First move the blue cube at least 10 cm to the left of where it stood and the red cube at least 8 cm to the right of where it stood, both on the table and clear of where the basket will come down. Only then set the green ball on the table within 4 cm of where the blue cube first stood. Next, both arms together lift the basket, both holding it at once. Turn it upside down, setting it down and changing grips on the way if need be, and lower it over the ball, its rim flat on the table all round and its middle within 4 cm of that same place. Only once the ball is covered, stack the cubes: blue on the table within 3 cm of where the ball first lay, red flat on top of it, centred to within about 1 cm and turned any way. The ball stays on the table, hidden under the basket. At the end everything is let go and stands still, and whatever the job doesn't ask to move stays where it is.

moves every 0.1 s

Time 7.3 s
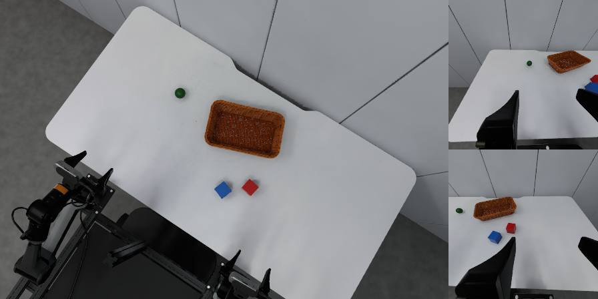C581 R526790208546550573584500446100 L403791286547549573585498447100

L506491503495503500468
L512481506489505500468
L521474511485507501483
L526473514483507501500
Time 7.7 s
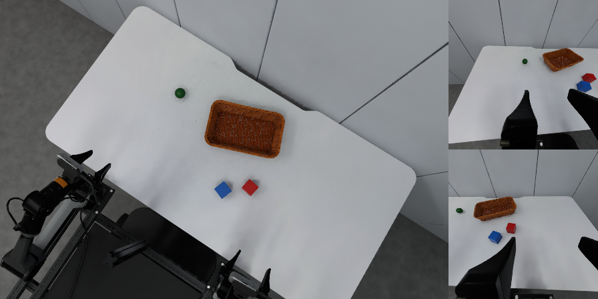C581 R526790208546550573584500446100 L407785288551558564582492443069

L530477516484507502500
L533481516485506503500
L535486516486506504500
L538489514487505504500
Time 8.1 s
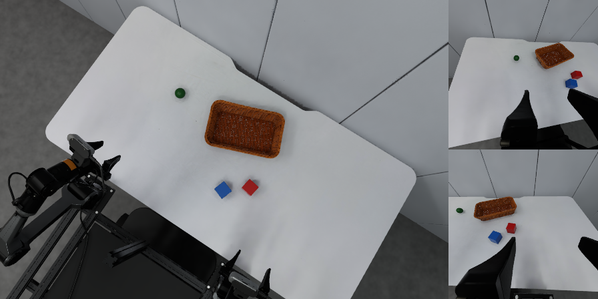C581 R526790208546550573585500447100 L417779294553569549577485438069

L540493511488505504500
L540496511489504505500
L540499510490503505500
L541502507491503505500
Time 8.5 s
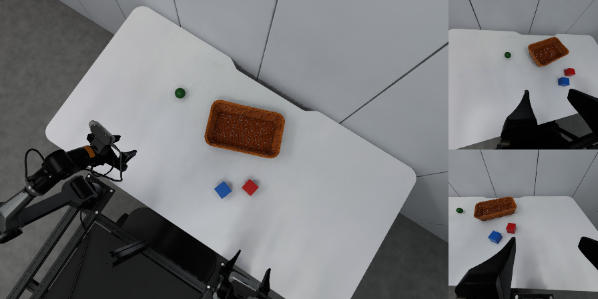C581 R526790208546550573585500447100 L429777297551576539575482436069

L542505504492503506500
L542507503492503506500
L541509501493503506500
L540510499494503506500
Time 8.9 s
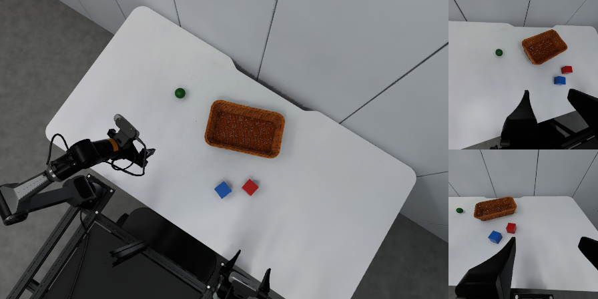C581 R526790208546550573585500447100 L443779299547583529573481435069

L540513497494503506500
L539514495495503506500
L538515493495503506500
L538517492495503506500
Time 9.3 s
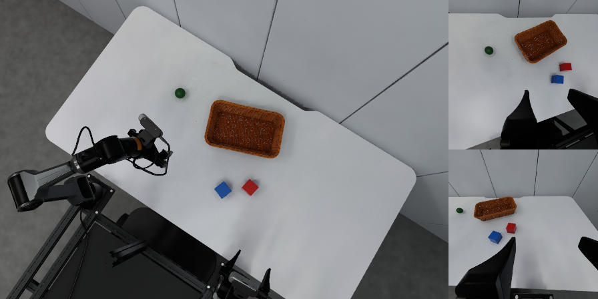C581 R526790208546550573585500447100 L457785297542588522571483432069

L537518490496502506500
L536520488496502506500
L534520486497502506500
L533521485497502506500
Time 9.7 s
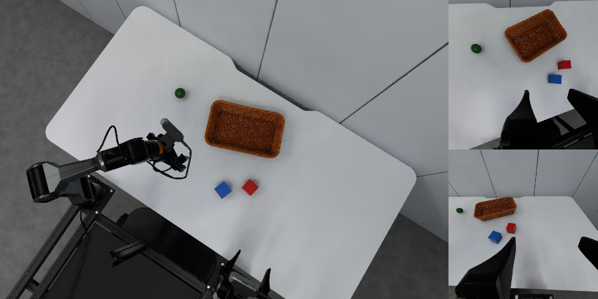C581 R526790208546550573585500447100 L469792294536592517570485431069

L532522484498502506500
L531523483498502506500
L529525482498502506500
L528525481498502506500
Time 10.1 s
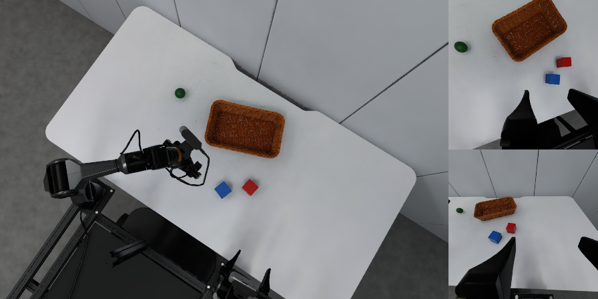C581 R526790208546550573585500447100 L479800289531594513569487429069

L526526480498502506500
L525526479499502506500
L524527478499502506500
L523528477500502506500
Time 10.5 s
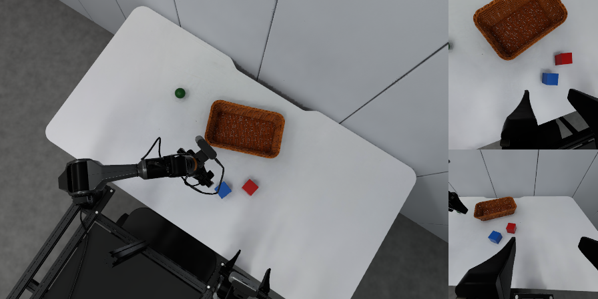C581 R526790208546550573585500447100 L487808283526596511568490427069

L521528477500502505500
L519528476500502505500
L517526477500501505500
L516525478500501504500
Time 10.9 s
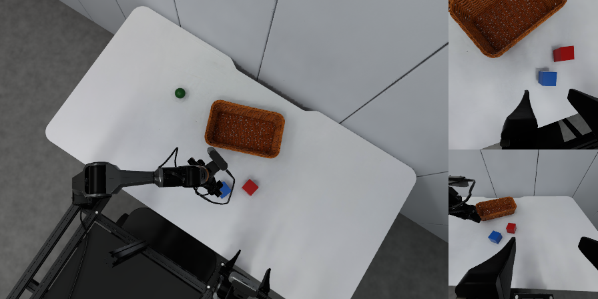C581 R526790208546550573585500447100 L494819275520597510566494425069

L513523479500501504500
L511522480500501504500
L510521482501501504500
L509521483501501503500
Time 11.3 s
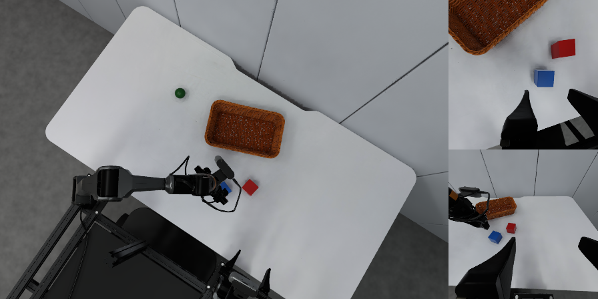C581 R526790208546550573585500447100 L497826269517598510565497424069

L507520485501501503500
L506519487
L506517489500501502500
L507515491
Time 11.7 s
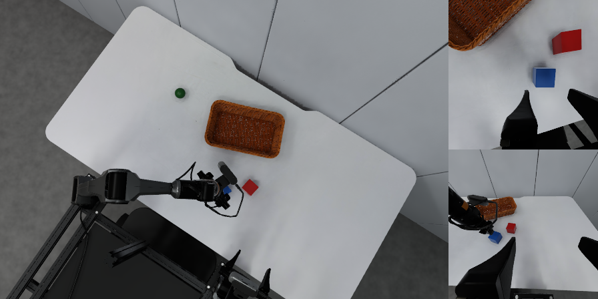C581 R526790208546550573585500447100 L498832266513599510564500423069

L506511493
L506509494
L506509495
L505509495
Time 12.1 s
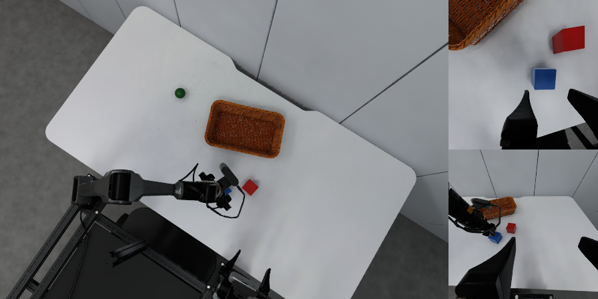C581 R526790208546550573585500447100 L499836265513599510564500423069

L504507495
L504507496
L503509497
L503510497
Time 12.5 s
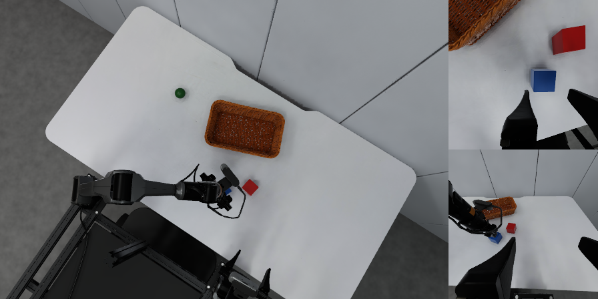C581 R526790208546550573585500447100 L500838265514599510564499423069

L502508498
L501506498
L500504498
L500504498
L500504498
L500504498
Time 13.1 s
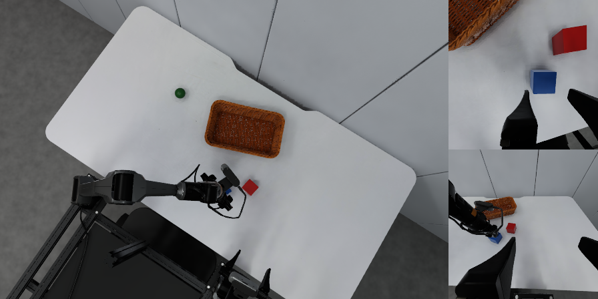C581 R526790208546550573585500447100 L501839265514599510564499423069

L500503498
L500502498
L500501498
hold
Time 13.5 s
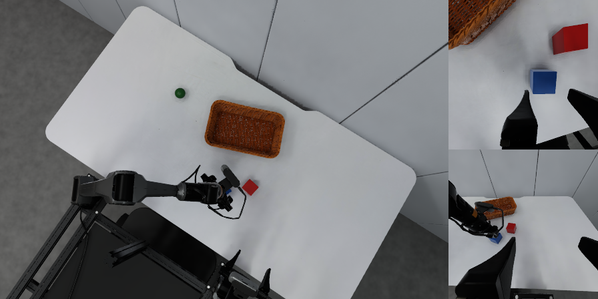C581 R526790208546550573585500447100 L501839264513599510564499423069

hold
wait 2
L502510501
L505520502
R503498510496500505466 L507529504
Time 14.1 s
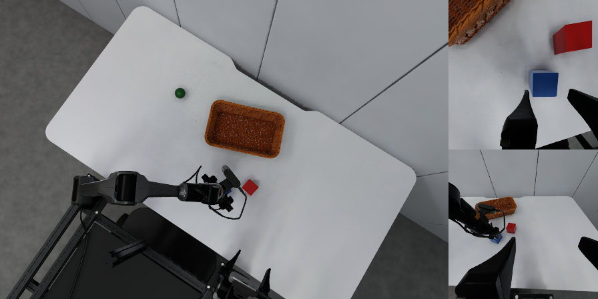C581 R526790208546550573585500447100 L501842264513599510563499423069

R506495519493500510466 L508535505
R509494530490501514481 L507531506
R511492537490501515500 L506527507501500499500
R511496541490502514500 L505514507501500499460
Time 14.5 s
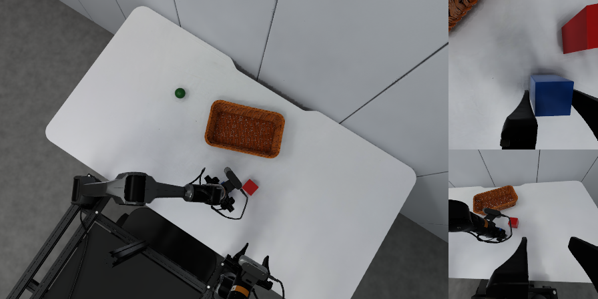C581 R528790217537568564584506446067 L503854264513599510562500422061

R509499542491502513500 L503506506500499499460
R509503542491503510500 L502501505500499500460
R509506541491503509500 L502499505500499500460
R508510540491503508500 L502499505500499499460
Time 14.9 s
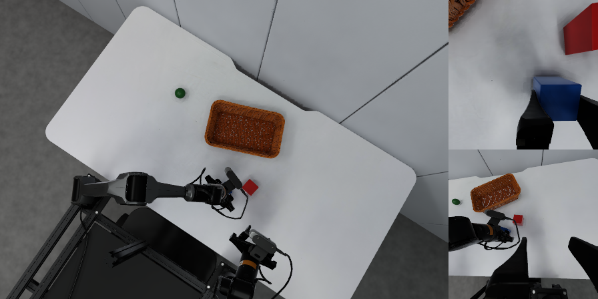C581 R530793229528580553582510443067 L503855264513599511562500422048

R506513540491502507500 L501499505500499500460
R503516539491503507500 L501487504
R502518538492503507500 L500475504
R502520536492503505500 L493468510
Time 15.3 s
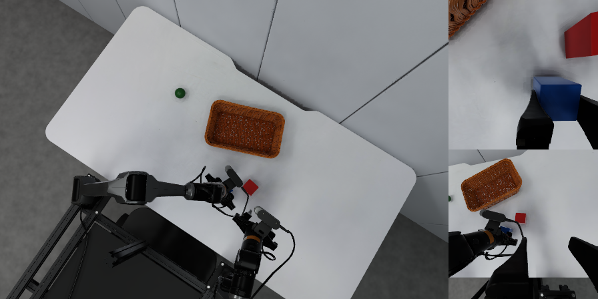C581 R530799241521589541579509439067 L504853266513599511563501422048

R501522535492502504500 L486462517
R499524533492502504500 L481469524
R499525532492503504500 L475482529
R498526530493503503500 L473491531499501500490
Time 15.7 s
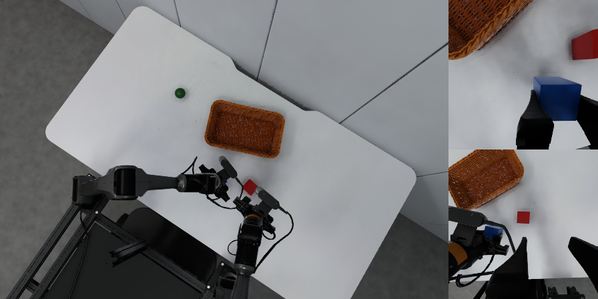C581 R529809251516594529577506437067 L497845275512599512563502423048

R497528528493502502500 L474494530
R497527525493502502500 L477493530499502498490
R497526523494502502500 L478492530500502498490
R497525520495502501500 L478492530500502498490
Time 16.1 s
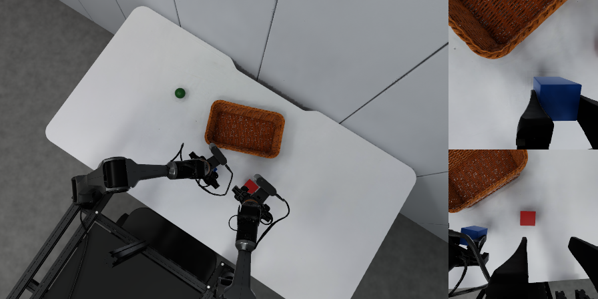C581 R528819257514597519575502434067 L488845286511599512563502422048

R496524519495502501500 L477493530
R497522516496501500500 L477493529499502498490
R497521515496501500500 L477493530
R498520513497501500500 L478493530500502498490
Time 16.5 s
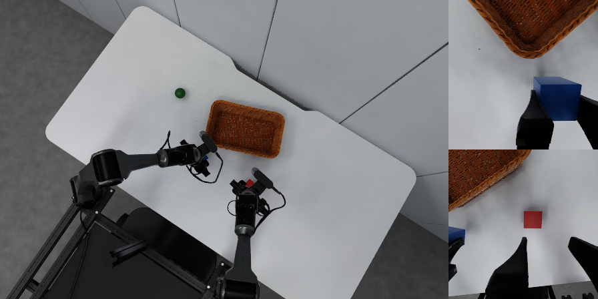C581 R526827261513598512574498433067 L479845297511599511562502421048

R499519512497501500500 L478493530500502498490
R500517510 L478493530
R500516510499500500500 L477493530
R501515509 L477493530
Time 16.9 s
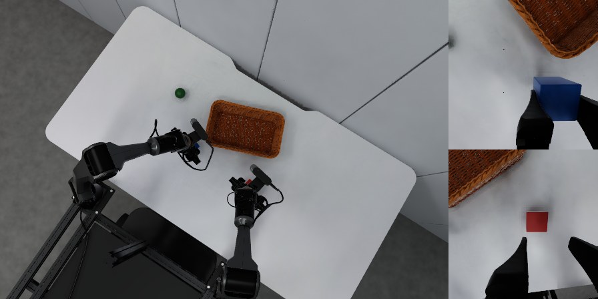C581 R525832263512599509574497433067 L472844306511599511561502421048

R502515508 L478493529500502498490
R502514507 L479493527500502498490
R503514506 L481493526501502498490
R503510503 L482493524
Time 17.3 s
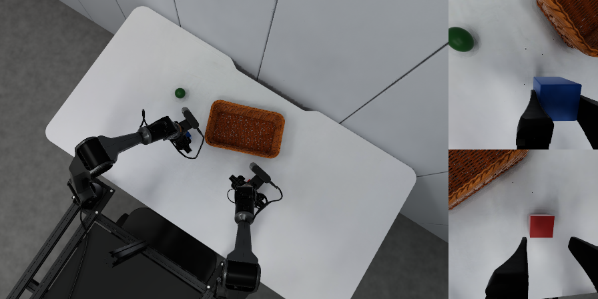C581 R525837266512599510574498433067 L463844318511599510560501420048

R503506500 L484494522
R502504499 L485494520
R502503499 L486494519
R502503499 L488495517500502498490
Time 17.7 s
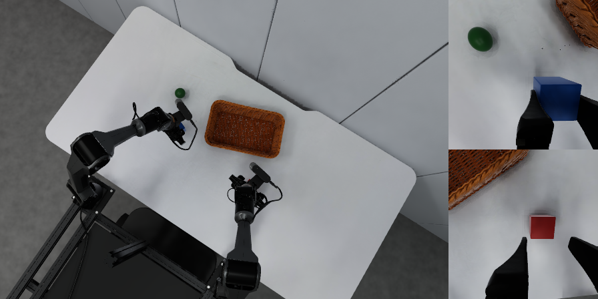C581 R525837266512599510574498433067 L457844325512599510560501420048

R502503499 L489495516
R501503499 L492499513
L494502511
L498502507
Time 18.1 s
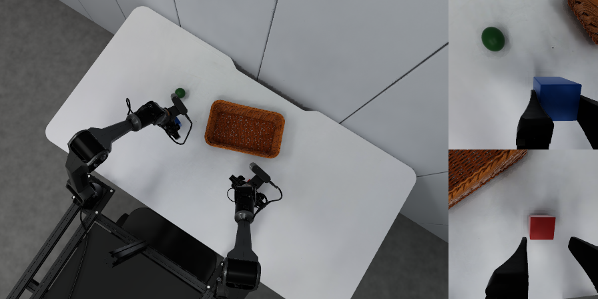C581 R525838266512599509574497433067 L453844330512599510559501419048

L499504504
L500506502
L501507501
L501506500
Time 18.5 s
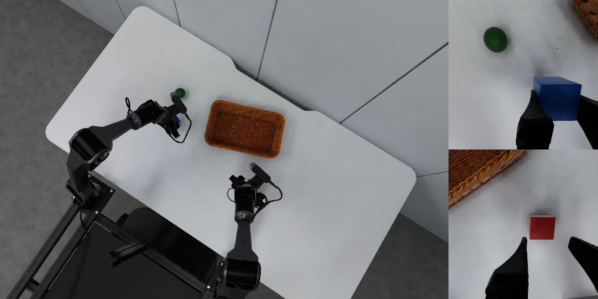C581 R525838266512599509574497433067 L453846331513599511559501419048

L500506499
L500507498
L501508498
L501506498
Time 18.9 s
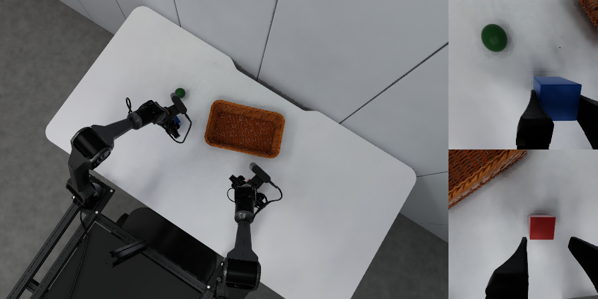C581 R525838266512599509574497433067 L453848332513599510559501419048

L501503498
L501500497
L501500497
L501500497
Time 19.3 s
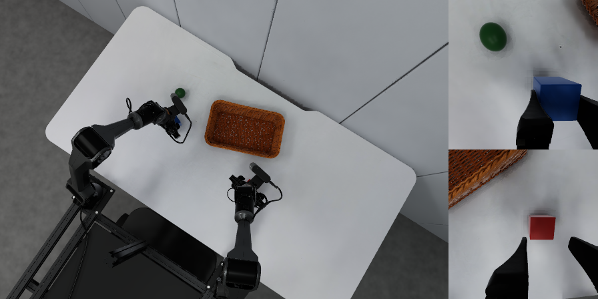C581 R525838266512599509574497433067 L453849331513599510559500419048

L501499498
hold
hold
hold
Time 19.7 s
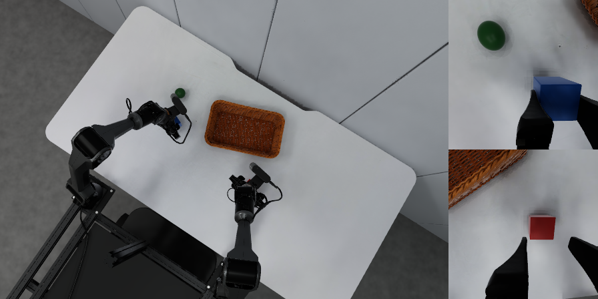C581 R525838266512599509574497433067 L453849331513599510559500419048

hold
R501511501499501500500 L500506500
R502523502 L499514500
R503534503498500500500 L498518499
R505539503 L498520499
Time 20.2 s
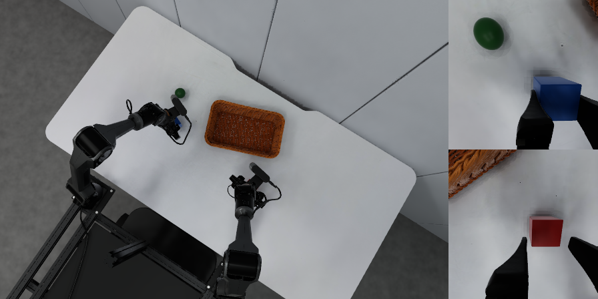C581 R525846266512599507574496433067 L453852331514598510559500419048

R505535504 L498514499
R505530504 L499508500
R504517503501501500460 L499504500500500500521
R503507502501501500460 L499503500500500500521
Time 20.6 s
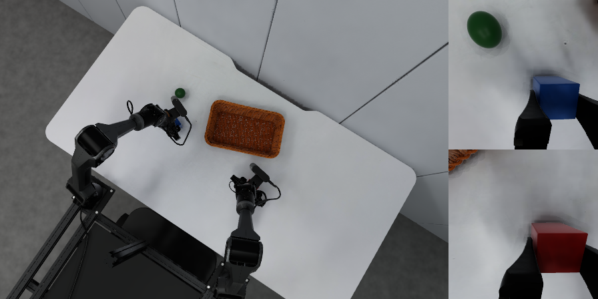C581 R526855267512599507574495433050 L453854331515598511558500419059

R502501501501501500460 L498503500500500500517
R501501501500500500460 L498503499
R501501500500500500460 L498503499
R501500501500500500460 L499502499
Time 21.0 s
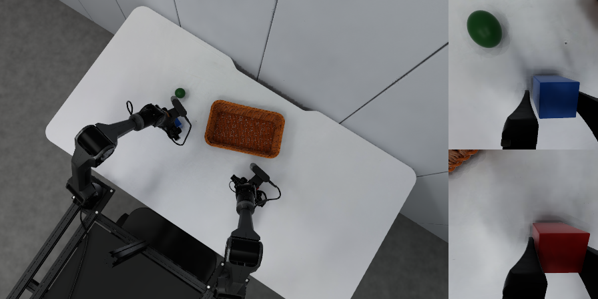C581 R527855267512599507574495433048 L453855331515598511558500419068

R501501501
R501501501 L498489498
R501500500 L496476497
R501489500 L496463501499498501500
R501477500 L497455506499496501500
R503468491500495500490 L503462519499492500500
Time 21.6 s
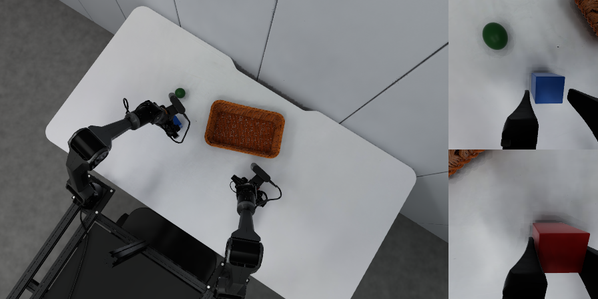C581 R527853267513599507575496434048 L452845332515598510561499420068

R505460484501491500490 L508470530500490500500
R508469474500485500490 L509478535501488500493
R508481465499482500490 L507486535500488501493
R508490463498481500490 L504490532499488502500
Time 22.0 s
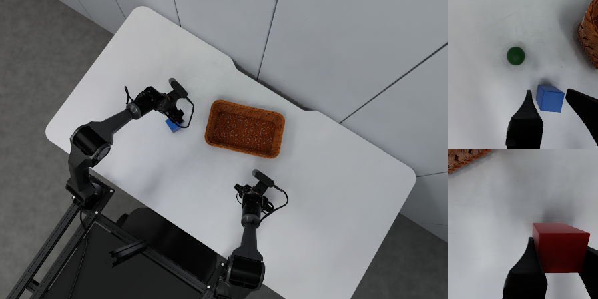C581 R531845260512599510582496444048 L456839342515598512569498428062

R507493465499482500490 L503491530499489502500
R506493471501483500490 L502491528500489502500
R506492475502483500490 L501492526500490501500
R506492478502485500490 L499492524500490501500
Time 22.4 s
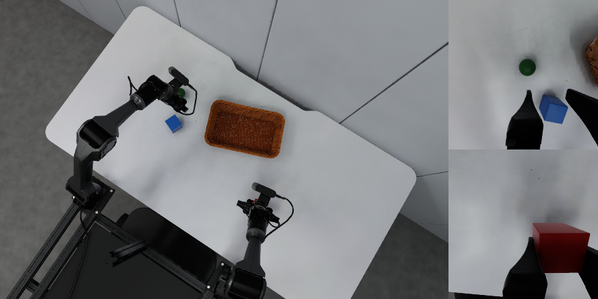C581 R534844247509599509593495463048 L458837352513598513578498437062

R505492480502486500490 L498492523500490501500
R505494482502487500490 L498496521500491502500
R504496483502487500490 L498500519500492502500
R503500485502489500490 L498505515500494502500
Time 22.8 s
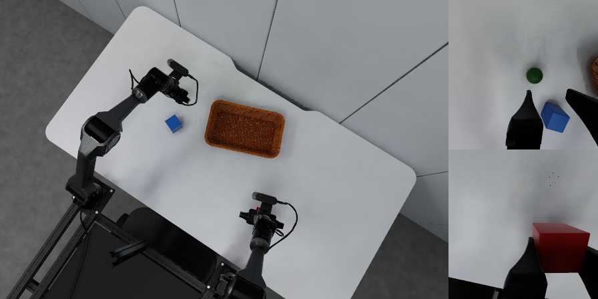C581 R537844240506599510597496476048 L458837359512598514583498445062

R502502488502491500490 L499507512500496501500
R501501494502494500490 L499505508501497501500
R500501498503496500490 L499504505
R499502500503498500490 L500503505
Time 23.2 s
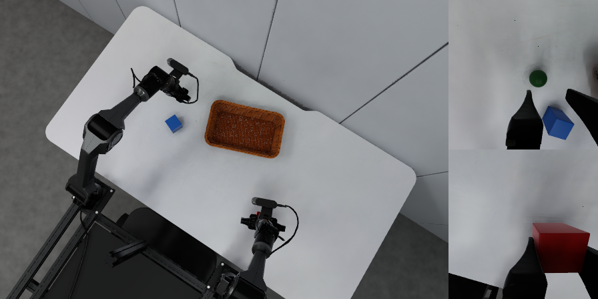C581 R538846237505599512598497483048 L458840361511599514585498447062

R499504499502498500490 L500503505
R499503499 L500502505
R498504500 L500500504
R497506500 L499499504
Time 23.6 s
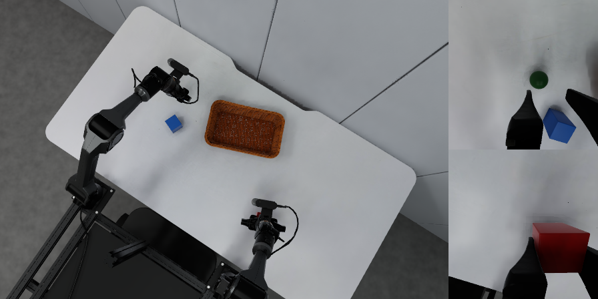C581 R538847236506599513599496484048 L458841361511598514585498447062

R497507500 L499498504
R497504501 L499498504
R498501501 L499497504
R498499501 L500498503
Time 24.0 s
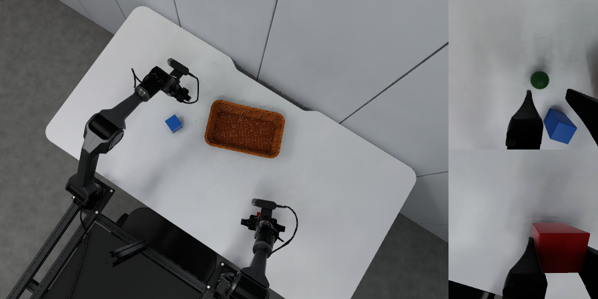C581 R538849236506599513599496484048 L458841361510598514585499447062

R497499501 L500498502
R497499501 L501498502
R497499501 L501498501
R497499500
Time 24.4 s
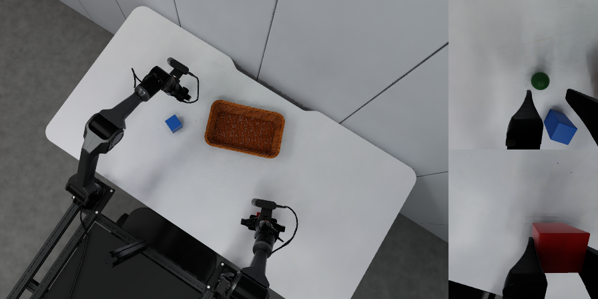C581 R538849236505599513599497484048 L458841362510598515585499448062

R498499500
hold
hold
hold
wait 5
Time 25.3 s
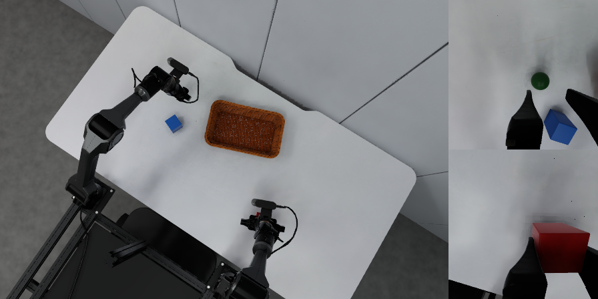C581 R538849236505599513599497484048 L458841362510598515585499448062

R499509499 L501510502
R499518497 L502521503
R500523497 L504532505
R500524497 L504539506
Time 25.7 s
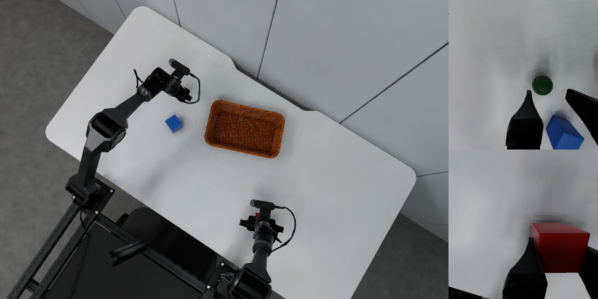C581 R537854236505599513599497484048 L459847363510598515585499448062

R501516498 L503536505
R501509499 L503531505
R501506498500500500519 L502517504500500500460
R501506498499500500519 L502507503500500500460
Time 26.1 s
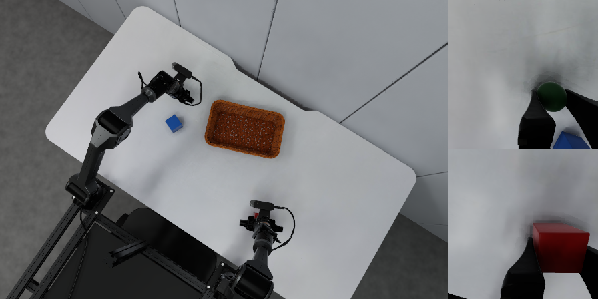C581 R537855236505599514599497485050 L459856364510599514585499448046

R501506498499500500515 L501502502500500500460
R501505498 L500502501500500500460
R501503498 L499502500500500500460
R501502499 L499501500500500500460
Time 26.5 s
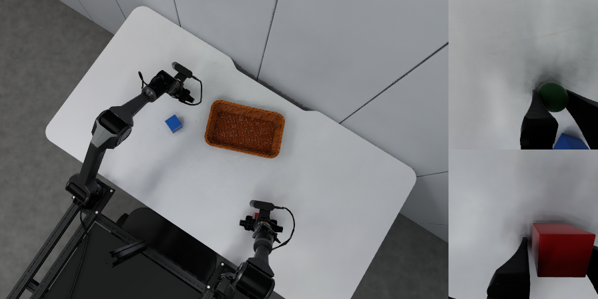C581 R537857235505599514599497485066 L460856364510598515585499448043

hold
R500488498
R500474497
R500456497 L499489500
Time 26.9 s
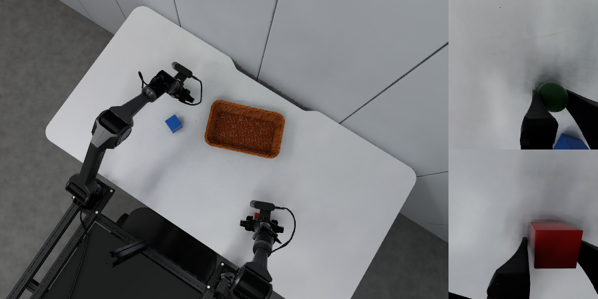C581 R538852235506599514599496485066 L460856364510598515585499448043

R499444497500501501500 L499477499
R503454507501501502500 L498464498
R505470516502501503500 L499452498
R507481522503501503500 L500447499
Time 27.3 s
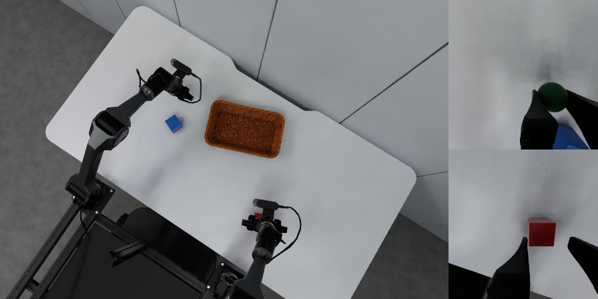C581 R539840237504599515599498484066 L460847365510598515585499448043

R509486531505501504483 L504452489
R509491536505501505483 L507459479
R510493539505501506491 L511473469
R510493541506501506500 L516486461
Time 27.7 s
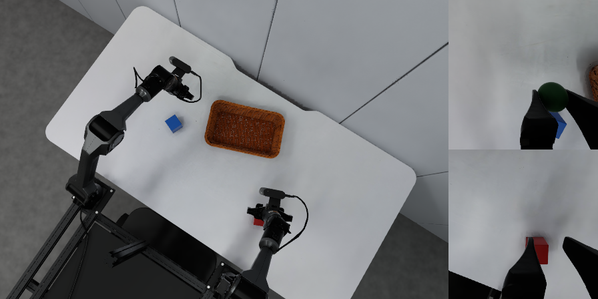C581 R543838249501598521598503482049 L461836359510598516586499448043

R510492541506501506500 L518494457
R510492541506501506500 L519497458
R510492541505501506500 L520496460
R510492541505501506500 L520495461
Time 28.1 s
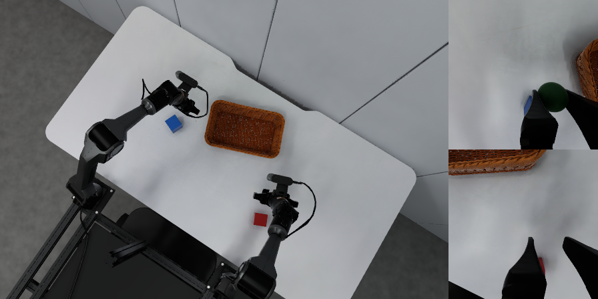C581 R547836263496596527598509480049 L467836346508599514585500448043

R509491541506501506500 L520494461500500499490
R509491541506501506500 L520495460
R509491541506501506500 L519495460
R509491541506501506500 L519495460
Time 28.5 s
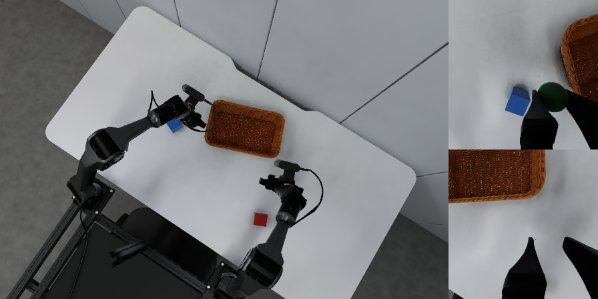C581 R551835276492594533596516479049 L473836333508599514586500448043

R508491539506500506500 L519495460
R508491537505500506500 L518495460
R507491534505500505500 L518495460
R506491532505500505500 L518496460
